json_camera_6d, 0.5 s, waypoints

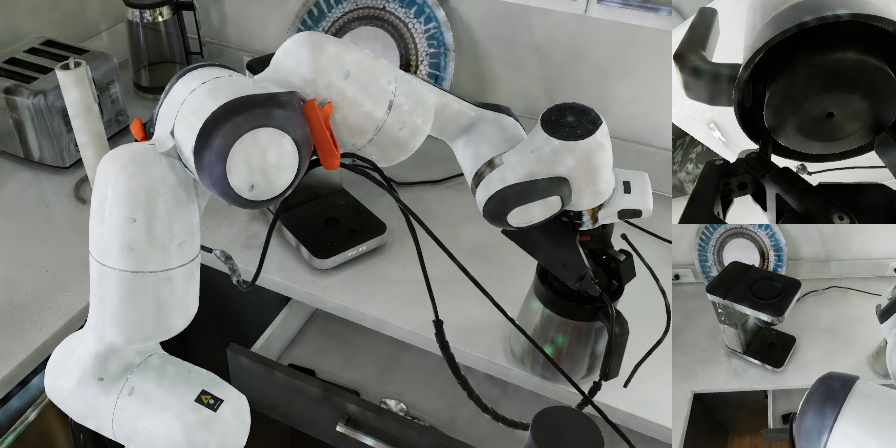R 402 72 1083, 35 58 74, -53 -53 66, 85. Camera 909, 0 -78 -63
{"arm": {"position": [0.402, 0.072, 1.083], "rotation": [-0.774, 0.621, -0.121, -0.530, -0.532, 0.660], "gripper": 0.085}}

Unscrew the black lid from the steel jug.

{"arm": {"position": [0.407, 0.082, 1.075], "rotation": [-0.898, 0.412, 0.154, -0.148, -0.612, 0.777], "gripper": 0.046}}
